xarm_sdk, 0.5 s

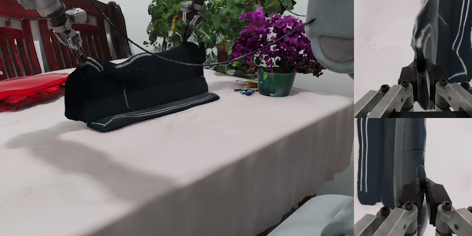R 649 -75 248, 23 24 -94, 96 7 26, 9. L 636 383 220, 26 -50 -82, -97 -16 -21, 9. Camera -318 837 381, 70 -63 -33, -67 -74 0
right.set_servo_cartesian([648.8, -75.2, 247.6, 164.7, -12.4, 97.5])
right.set_gripper_position(79)
left.set_servo_cartesian([635.9, 383.4, 220.4, -165.7, -31.8, -88.5])
left.set_gripper_position(79)

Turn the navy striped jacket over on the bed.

right.set_servo_cartesian([695.6, -73.5, 322.1, 159.4, -12.3, 99.5])
right.set_gripper_position(0)
left.set_servo_cartesian([683.2, 386.6, 293.7, -156.6, -31.5, -89.1])
left.set_gripper_position(0)
